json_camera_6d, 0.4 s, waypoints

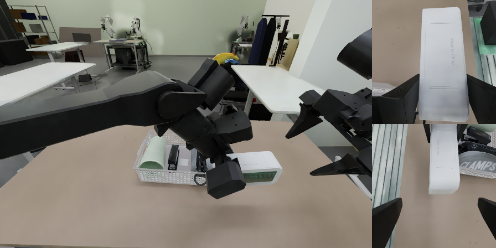R 235 55 310, -51 63 58, -4 -69 72, 85. L 109 90 353, 66 57 49, 3 64 -77, 43. Camera 468, 1 -83 -56
{"right": {"position": [0.235, 0.055, 0.310], "rotation": [-0.857, -0.350, -0.378, -0.036, -0.691, 0.722], "gripper": 0.085}, "left": {"position": [0.109, 0.090, 0.353], "rotation": [0.753, -0.518, -0.406, 0.025, 0.639, -0.769], "gripper": 0.043}}

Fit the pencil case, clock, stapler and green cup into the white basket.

{"right": {"position": [0.243, 0.050, 0.304], "rotation": [-0.864, -0.342, -0.368, -0.035, -0.690, 0.723], "gripper": 0.085}, "left": {"position": [0.109, 0.090, 0.353], "rotation": [0.753, -0.518, -0.405, 0.025, 0.639, -0.769], "gripper": 0.022}}
